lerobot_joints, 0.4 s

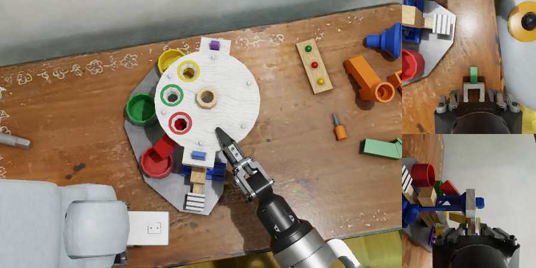R joints -56 42 -30 109 -51 -21 19, 475 -21 138, 84 55 -1, 1 1 100, 23. L joints -53 -76 128 -116 -86 28 5, 329 145 15, -1 4 -100, -100 0 1, 57. Camera 308 -7 864, 23 2 -97, 0 -100 -2
{"right_j1.pos": -55.6, "right_j2.pos": 42.1, "right_j3.pos": -29.6, "right_j4.pos": 108.9, "right_j5.pos": -50.8, "right_j6.pos": -20.6, "right_j7.pos": 18.9, "right_grip.pos": 23, "left_j1.pos": -53.3, "left_j2.pos": -75.9, "left_j3.pos": 127.9, "left_j4.pos": -116.2, "left_j5.pos": -86.4, "left_j6.pos": 27.7, "left_j7.pos": 5.4, "left_grip.pos": 56}

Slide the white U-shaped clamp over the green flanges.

{"right_j1.pos": -60.5, "right_j2.pos": 36.5, "right_j3.pos": -29.4, "right_j4.pos": 112.9, "right_j5.pos": -49.3, "right_j6.pos": -21.3, "right_j7.pos": 23.5, "right_grip.pos": 24, "left_j1.pos": -60.1, "left_j2.pos": -72.9, "left_j3.pos": 127.9, "left_j4.pos": -117.4, "left_j5.pos": -86.5, "left_j6.pos": 26.9, "left_j7.pos": 12.7, "left_grip.pos": 57}
